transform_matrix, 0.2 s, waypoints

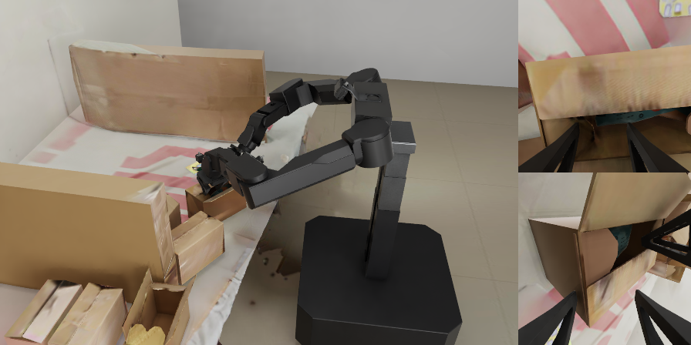R 489 -45 147, 45 57 -69, 42 55 72, 62. L 541 81 141, 18 -17 -97, -69 -72 -1, 50. Camera 144 1502 1220, 12 -82 -56, -99 -15 0
right matrix: -0.792 0.417 0.445 0.489 0.610 0.554 0.566 -0.045 -0.010 0.720 -0.694 0.147; gripper: 0.062
left matrix: 0.696 -0.693 0.185 0.541 -0.673 -0.721 -0.168 0.081 0.249 -0.007 -0.968 0.141; gripper: 0.050

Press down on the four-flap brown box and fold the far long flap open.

right matrix: -0.794 0.408 0.450 0.492 0.607 0.549 0.574 -0.040 -0.013 0.729 -0.684 0.158
left matrix: 0.708 -0.686 0.165 0.539 -0.670 -0.727 -0.149 0.085 0.222 -0.005 -0.975 0.130
